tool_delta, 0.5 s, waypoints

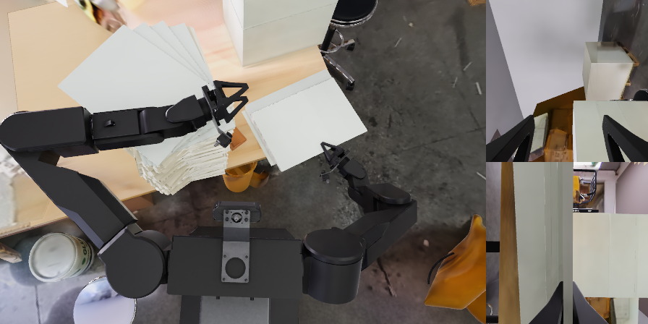R 309 1176 436, -68 0 73, -1 -100 -1, 5. L 0 701 391, 91 -1 41, 1 100 0, 59. Camera 1223, 0 95 30, 100 0 0

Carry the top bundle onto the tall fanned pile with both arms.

R503688507500500501495 L500500500500500500499
